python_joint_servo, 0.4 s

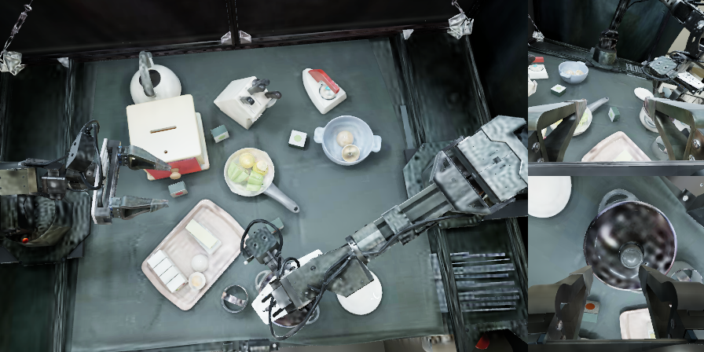R joints 26 19 -5 0 76 85, -200 -77 114, 1 -3 -100, -53 84 -3, 47. L joints 7 -42 66 40 -18 -52, -2 143 236, -8 -98 -19, -96 3 27, 66. Camera -191 -25 909, 27 -2 -96, -9 -100 -1
right.servo_j([0.456, 0.329, -0.082, -0.001, 1.333, 1.478])
right.gripper.move(0.047)
left.servo_j([0.115, -0.727, 1.160, 0.706, -0.309, -0.914])
left.gripper.move(0.066)

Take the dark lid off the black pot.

right.servo_j([0.480, 0.365, -0.116, -0.001, 1.332, 1.499])
right.gripper.move(0.046)
